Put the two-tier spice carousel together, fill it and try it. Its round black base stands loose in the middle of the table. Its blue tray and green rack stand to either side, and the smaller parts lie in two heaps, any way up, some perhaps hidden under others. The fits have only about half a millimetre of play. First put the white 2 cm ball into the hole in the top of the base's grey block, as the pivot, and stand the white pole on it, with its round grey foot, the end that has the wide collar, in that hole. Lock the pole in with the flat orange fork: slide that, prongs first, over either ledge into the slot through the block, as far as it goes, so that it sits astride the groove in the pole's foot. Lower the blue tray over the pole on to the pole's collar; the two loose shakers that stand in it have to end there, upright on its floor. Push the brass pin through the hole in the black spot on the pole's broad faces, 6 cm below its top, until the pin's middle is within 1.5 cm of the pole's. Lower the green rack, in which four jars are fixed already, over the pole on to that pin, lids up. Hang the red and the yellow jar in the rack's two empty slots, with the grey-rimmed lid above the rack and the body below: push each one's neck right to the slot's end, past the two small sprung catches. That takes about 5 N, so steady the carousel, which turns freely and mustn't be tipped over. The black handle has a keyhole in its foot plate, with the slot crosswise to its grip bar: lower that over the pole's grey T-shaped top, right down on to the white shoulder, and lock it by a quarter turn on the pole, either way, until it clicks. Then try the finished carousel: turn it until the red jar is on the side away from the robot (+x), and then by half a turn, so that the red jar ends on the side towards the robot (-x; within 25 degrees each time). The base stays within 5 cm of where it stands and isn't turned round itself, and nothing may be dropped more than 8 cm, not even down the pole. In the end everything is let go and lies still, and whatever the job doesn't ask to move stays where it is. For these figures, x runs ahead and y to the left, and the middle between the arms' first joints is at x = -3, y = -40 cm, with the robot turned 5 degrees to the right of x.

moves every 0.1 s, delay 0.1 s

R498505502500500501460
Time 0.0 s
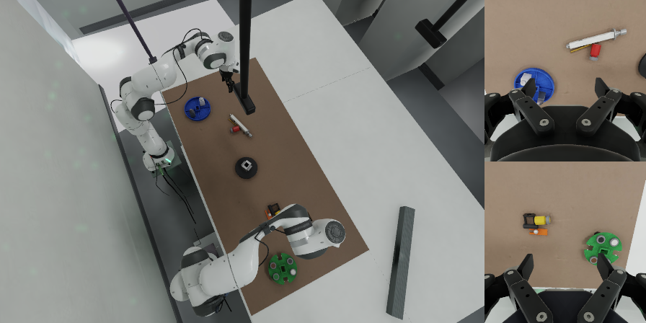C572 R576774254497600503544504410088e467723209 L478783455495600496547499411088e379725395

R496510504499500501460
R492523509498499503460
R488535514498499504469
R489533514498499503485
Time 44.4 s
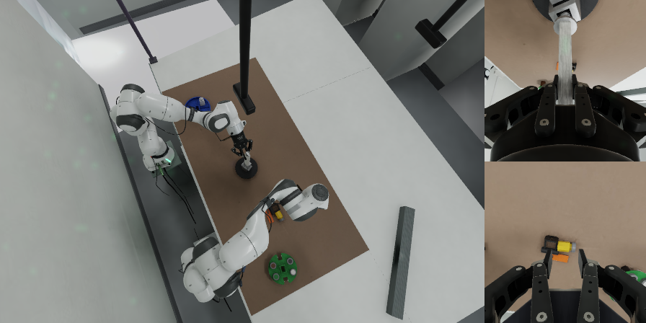C572 R578803289498600501557502418040e479728221 L509811354537570438586500551021e375723383

L498511502
L498511502
L498511501
L497511501
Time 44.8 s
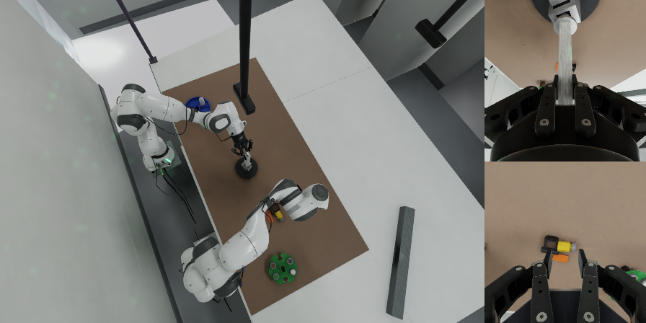C572 R578803289498600501557502418040e479728221 L510812354536569438586501551021e376723383

L497511501
L497509501
L497508501
L496507501
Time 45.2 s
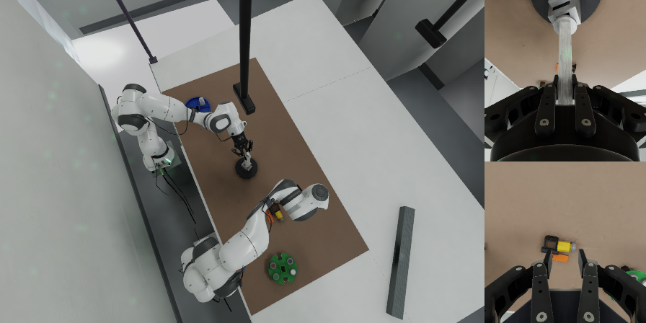C572 R578803289498600501557502418040e479728221 L510813354536569438586501551021e376724383

L496507501
L496507501
L496507501
L496507501
L496507502
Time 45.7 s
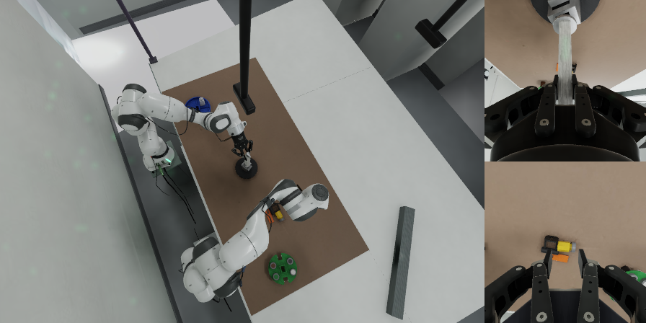C572 R578803289498600501557502418040e479728221 L510813354536569437586500550021e376724383

L496507502
L498503502501500500490
L500500501500500500490
L500500501500500500514
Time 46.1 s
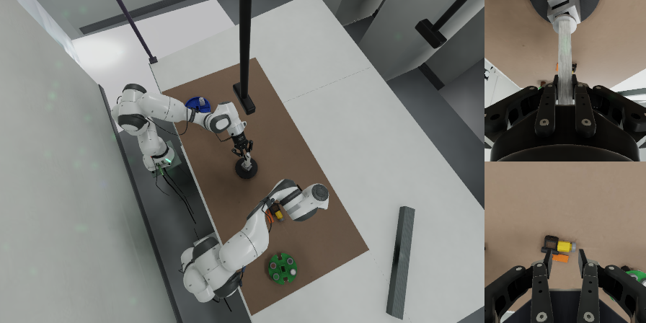C572 R578803289498600501557502418040e479728221 L510813354536569437586500550021e376724383

L500500501500500500506
L500500501500500500506
hold
hold
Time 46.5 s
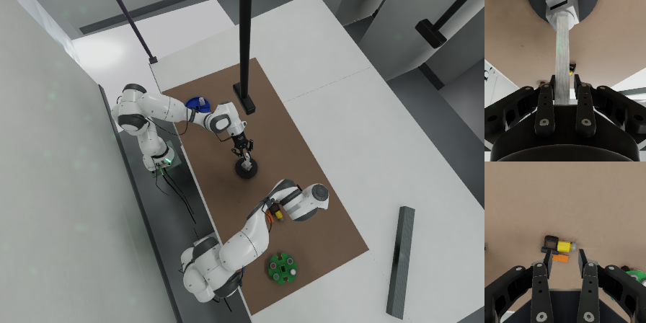C572 R578803289498600501557502418040e479728221 L510813354537569438586499550027e376724383

hold
hold
hold
hold
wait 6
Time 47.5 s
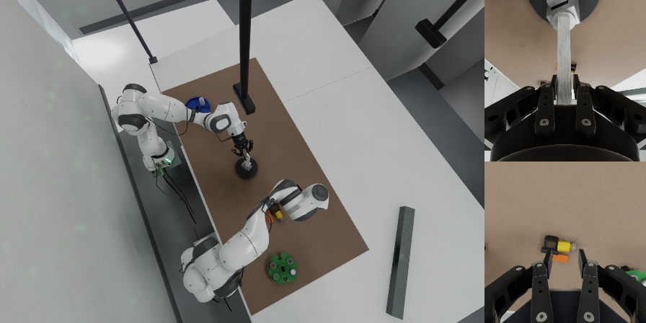C572 R578803289498600501557502418040e479728221 L510813354537569437587500550027e377724383

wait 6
L501500501
L503500502
L505500502
L506500503
L506500502
L506500501
L502499499
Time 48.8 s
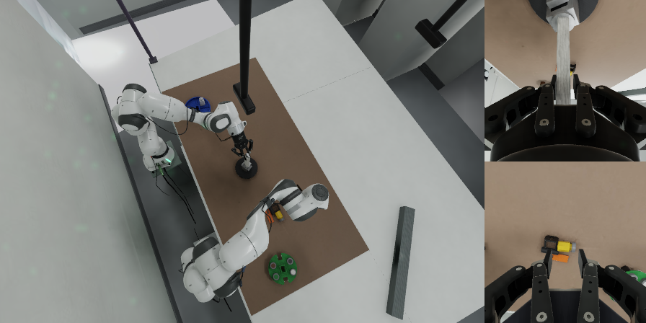C572 R578803289498600501557502418040e479728221 L510813355536569437586500550027e377724383

L499499497
L496499495
L494499494
L493499494
L493499494
L493499495
L494499495
L494499495
L496499497
L499499499
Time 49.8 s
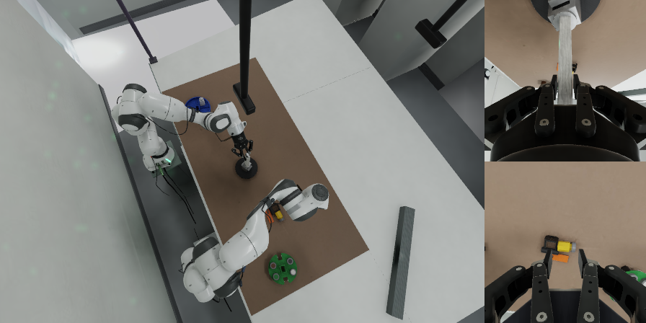C572 R578803289498600501557502418040e479728221 L510813354536568437587501550027e377724383

L501499502
L501499502
L501499502
L501499502
L501499502
L501499502
L501499502
L501499502
hold
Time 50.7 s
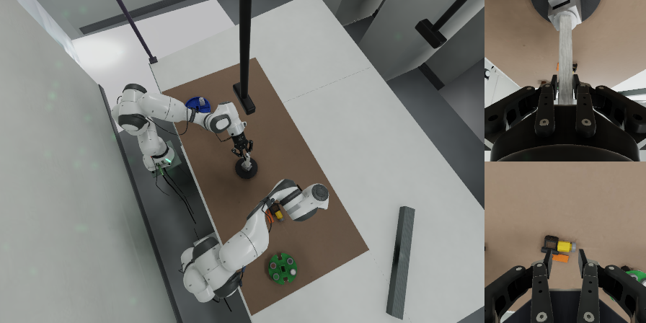C572 R578803289498600501557502418040e479728221 L510813354536568437587500550027e377724383

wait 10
L501501501
L503501502
L504501503
L506501504
L506501504
L506501503
L502501501
L499501499
L496501497
L493501496
L492501495
L493501496
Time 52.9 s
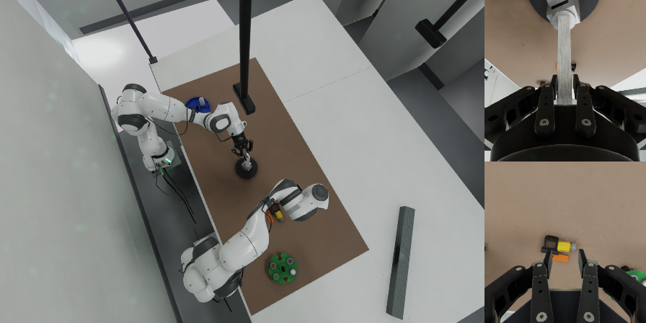C572 R578803289498600501557502418040e479728221 L510813354537569437586500550027e376724383

L494501497
L495501498
L496501498
L499501500
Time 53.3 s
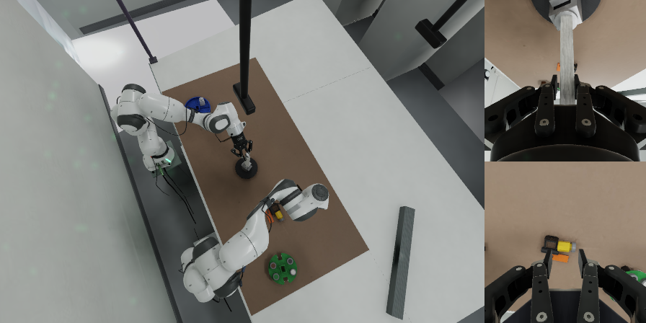C572 R578803289498600501557502418040e479728221 L509813353537569437586500550027e376723383

L502500501
L504500502
L504500502
L504500502
L504500502
L504500502
L504500502
L504500502
L504500502
L504500501
L503500501
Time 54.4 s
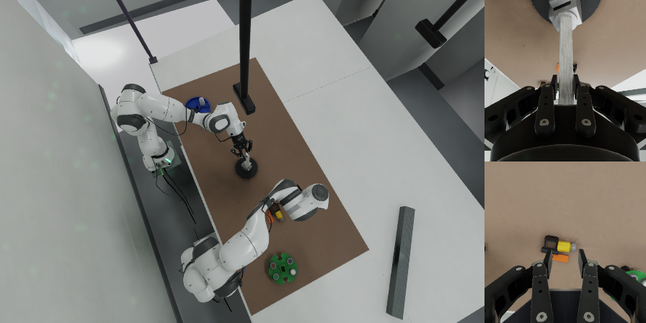C572 R578803289498600501557502418040e479728221 L509813354537569438586500551027e376723383

L503501500
L502502500
L501502499
L501502499
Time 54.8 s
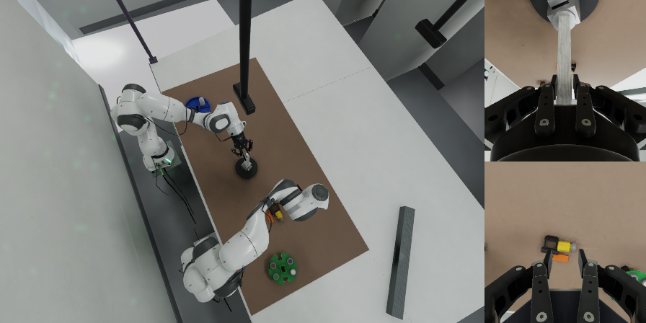C572 R578803289498600501557502418040e479728221 L510813354537569437586500551027e376723383

hold
hold
hold
hold
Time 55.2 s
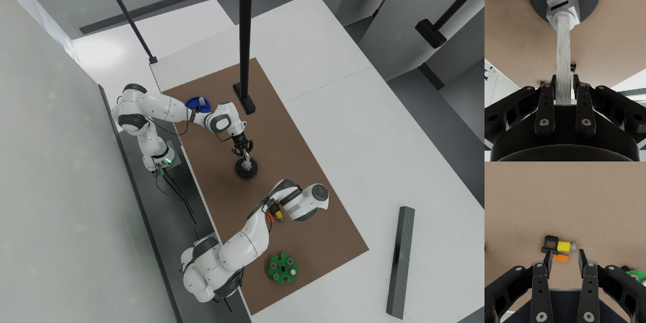C572 R578803289498600501557502418040e479728221 L510813354537569437586500550027e377724383

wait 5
L499499500500500500508
L499499500500500500508
L499499500500500500508
hold
hold
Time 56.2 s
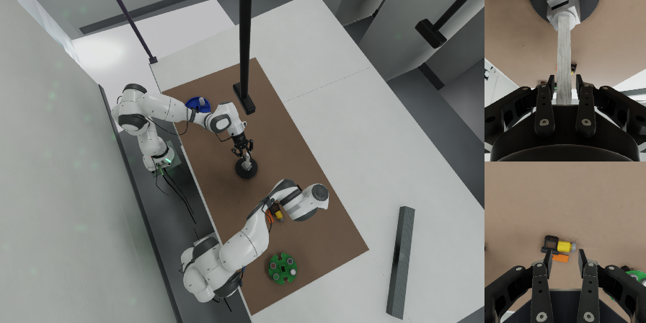C572 R578803289498600501557502418040e479728221 L510813354536569437586500550035e377724383

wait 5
R499502499500502501516 L498497503
R498503498500504502516 L496494505
R495508495501509505516 L492487512
R493513492502514507500 L489480519
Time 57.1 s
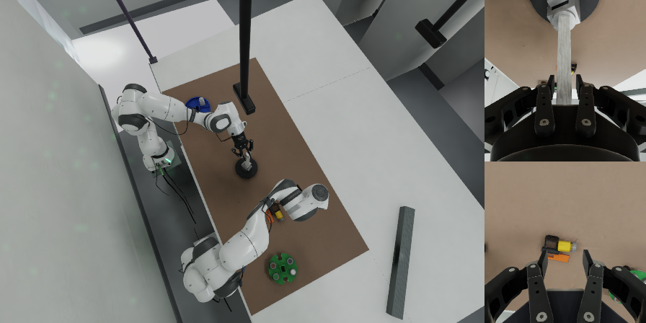C572 R578803289497600501556503417054e479728220 L510813354536569437587500550035e376724383

R492518489502519509500 L485484523499496499500
R490522486502522510500 L483490523498493498500
R490522486502523510500 L482513516497489497500
R490521487502523510500 L481531508495486497500
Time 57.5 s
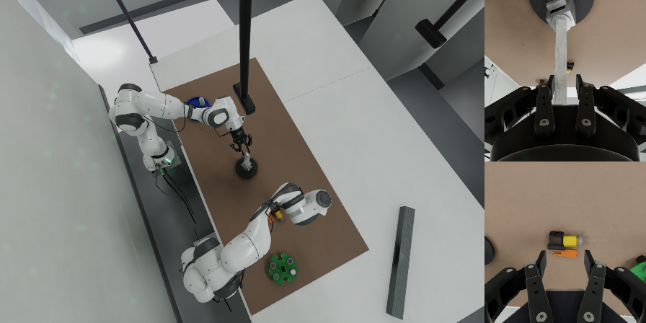C572 R575809285487599506539510409056e480728219 L507809361539568438585500553035e372723383

R491517490502519509500 L484538504496486496500
R492515491501518508500 L485545501497485495500
R492514492501517507500 L488546499497485494500
R491514492501517507500 L488549498497484494500
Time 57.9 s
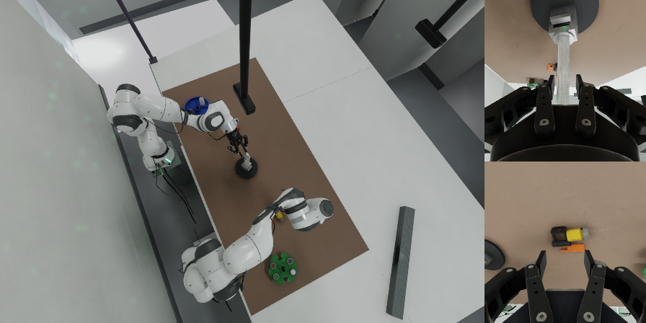C572 R572814282480597511522515404056e481728218 L505820361550563440576502565035e371723382

R493510494501514506500 L490540499499487496500
R493512492501516506500 L491543500499487497500
R492513491502518507500 L494546501498486496500
R493513491502517507500 L495543502498488496500
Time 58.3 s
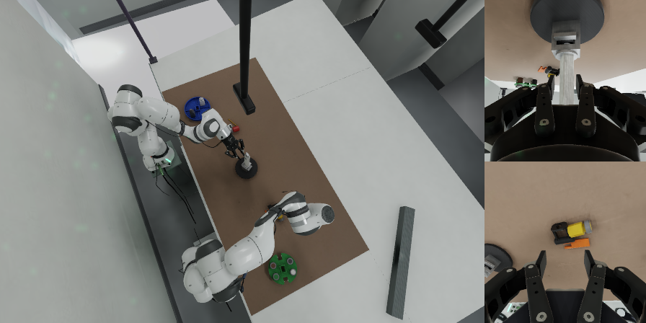C572 R569818280474595515507518402056e481728217 L502830360561557445567501575035e372723381

R492516489502519508500 L494541502500490498500
R491518488502522509500 L496535502500492499500
R490521488502524510500 L498524503501494500500
R490523487502526510500 L497518502502496500500
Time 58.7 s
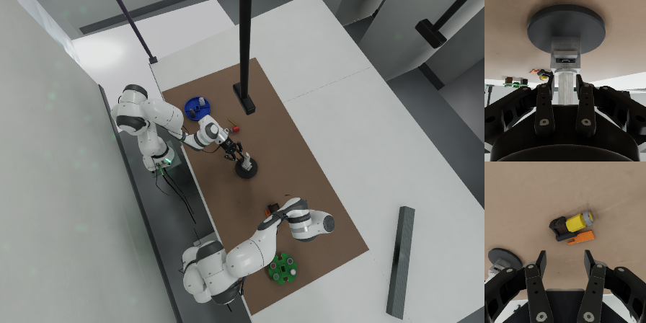C572 R567822277469592522491520402056e481728216 L501838360566555448561502579035e376724382

R489523486502526510500 L497512502502497501540
R489523486502526510500 L498509502502497500540
R488522486502526511500 L498509501502497500540
R488521486502526511500 L498509501502497500538
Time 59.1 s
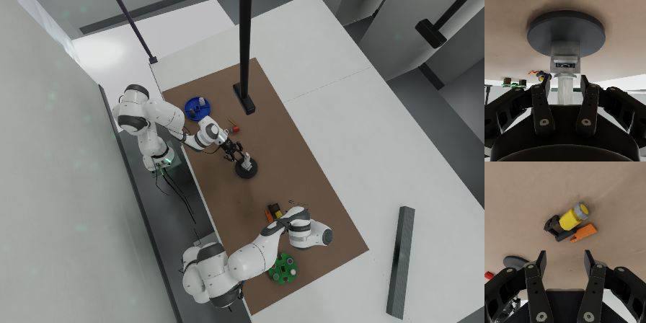C572 R563831273464587534462520410056e481728214 L501839361567555449560502580062e378724383

R488521486502526511500 L497509500502498500524
R489521486502526511500 L497507500501499501511
R489521486501526511500 L498505501
R489521486501526511500 L499502501
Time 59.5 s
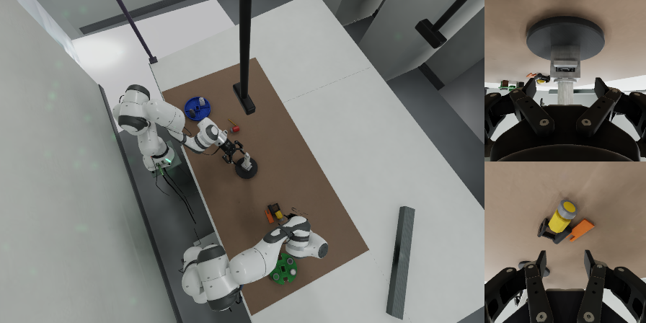C572 R559838269464581546439517422056e481727212 L501841361567556451559501581087e378724383

R489521487501526511500
R489521487502526511500
R492514490501519508500
R493512490500517507500
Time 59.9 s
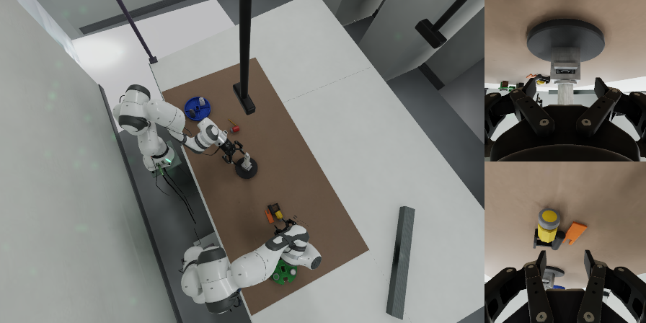C572 R555845265466575557422511439056e480727210 L501842361567556451558501581087e378724383

R495510492500516507500
R496509494500516507500
R497507495500513505500
R498506495500511505500
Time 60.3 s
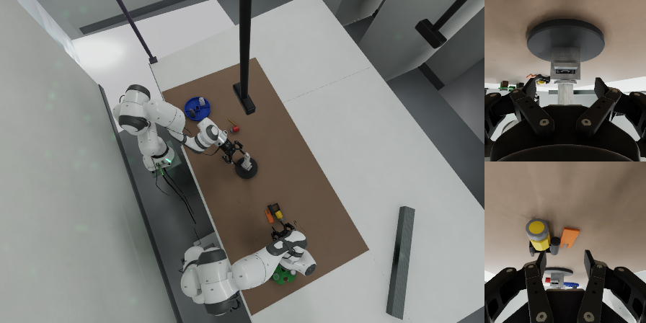C572 R553848263469573561414507449056e480727209 L501842361567556451558501581087e378724383

R499504495499510504500
R499504495499510504500
R499505495499511504500
R500503496500509503500
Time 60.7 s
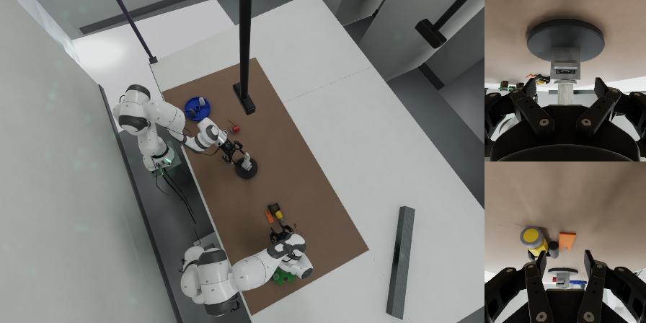C572 R552850262471571565410503457056e480727209 L501842361567556451558501581087e378724383

R500503496500508503500
R500502496499507503500
R502501497499506502500
R503499499499505501500
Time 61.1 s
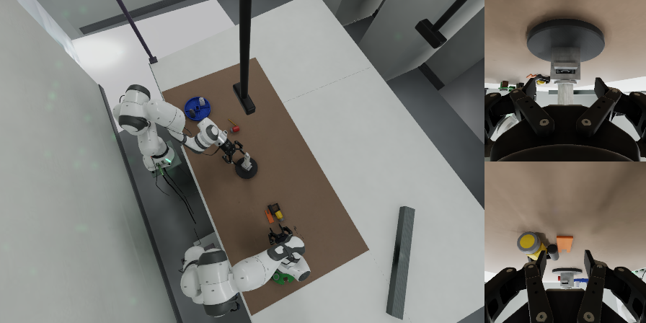C572 R551852261473569567408501462056e480727208 L501842361567556451558501581087e378724383

R503498500499504501500
R503498500498503500500
R503498499498503500500
R502498500
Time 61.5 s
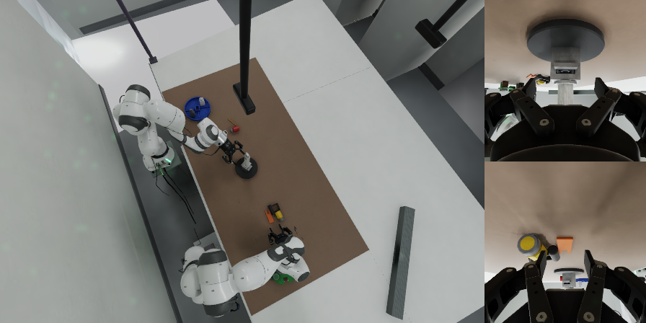C572 R551852260474569567407500464056e480726208 L501842361567556451558501581087e378724383

R501498501
hold
hold
hold
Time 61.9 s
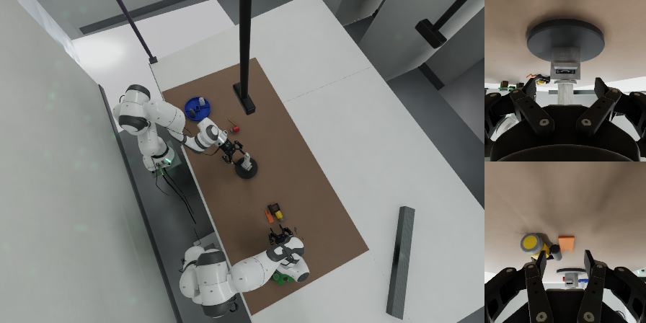C572 R552851260475570567406500465056e479726208 L501842361567556451558501581087e378724383

R499502501
R500502501
R500501501
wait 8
R500505502
R498509504
R495518510 L503503498
R492526516501500501500 L506505496
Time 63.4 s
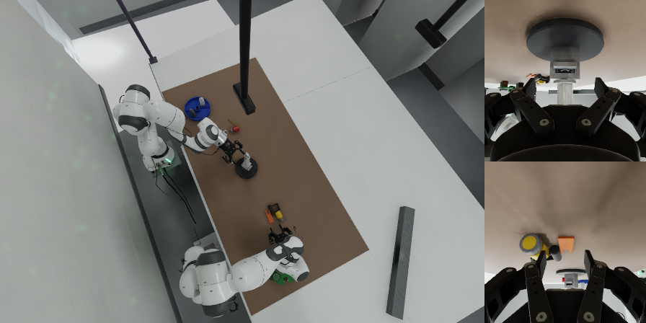C572 R551852261475571566406500465056e479726209 L501841361567556451558501581087e378724383

R494524514 L506505496
R495524514 L512511491
R498521512 L516515488
R499519511 L520519485
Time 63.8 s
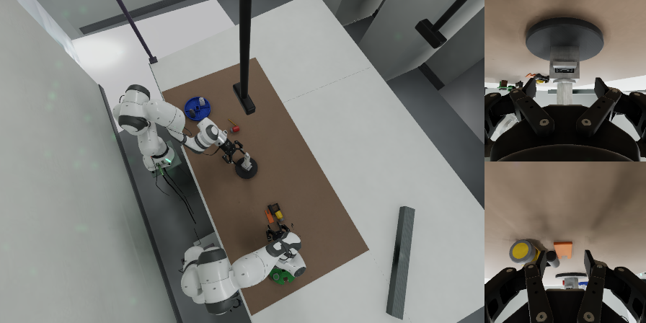C572 R548857265475570566406498466056e481727210 L501842360568555452558500582087e379724383

R500515509 L520519486
R500513507 L520520486
R501510505 L519519488
R501509504 L518518488
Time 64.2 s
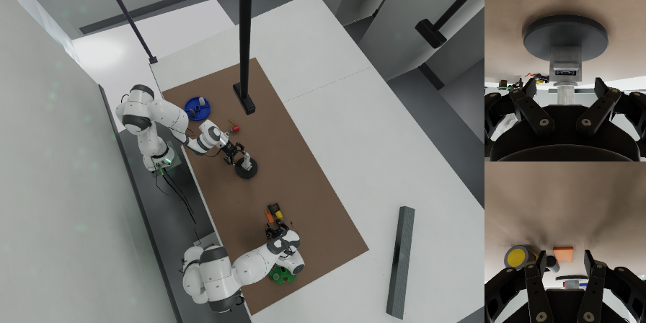C572 R548859267475570566406498466056e482728211 L504844358568554451558501581087e383725384

R502509503 L517517489
R501509504 L517517489
R501509503 L515515491
R501508503 L514515491
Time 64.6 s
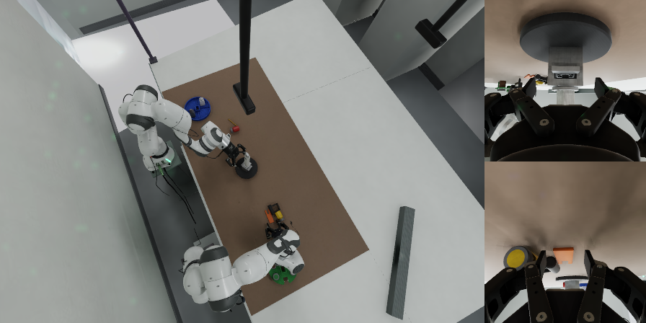C572 R548860268475570566406498466056e483728211 L506845357568554450558501581087e386726384

R501508503 L514515491
R502507502 L512514492
R501507502 L511514492
R501505501 L509513493
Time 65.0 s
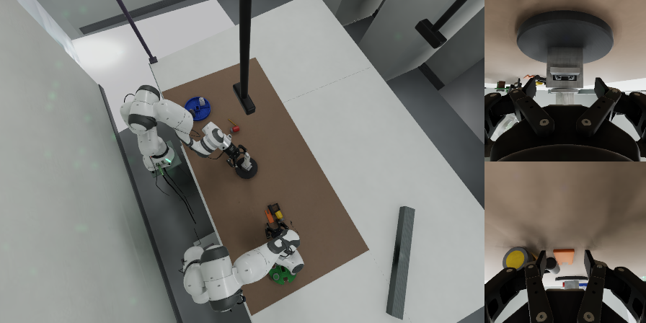C572 R547861268475570567406499465056e483728212 L508846356568554450558501581087e388727385

R502503501 L509512494
R502501501 L508511494
R502501500 L508511494
R502501500500500500460 L508510494502501501460
